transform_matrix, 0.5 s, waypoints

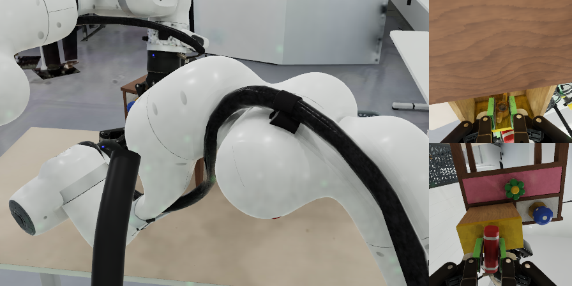R 506 109 200, 92 -38 -1, 38 91 16, 19. L 550 91 204, -33 3 -94, -37 -92 10, 18. Camera -410 -157 671, 88 12 -46, 13 -99 0
right matrix: 0.049 0.380 0.924 0.506 0.157 0.910 -0.383 0.109 -0.986 0.164 -0.015 0.200; gripper: 0.019
left matrix: 0.870 -0.366 -0.330 0.550 -0.379 -0.925 0.026 0.091 -0.314 0.102 -0.944 0.204; gripper: 0.018

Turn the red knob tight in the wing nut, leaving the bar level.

right matrix: 0.256 0.190 0.948 0.505 0.836 0.450 -0.315 0.111 -0.486 0.873 -0.043 0.198; gripper: 0.000
left matrix: 0.872 -0.366 -0.326 0.551 -0.380 -0.925 0.022 0.089 -0.310 0.105 -0.945 0.204; gripper: 0.000
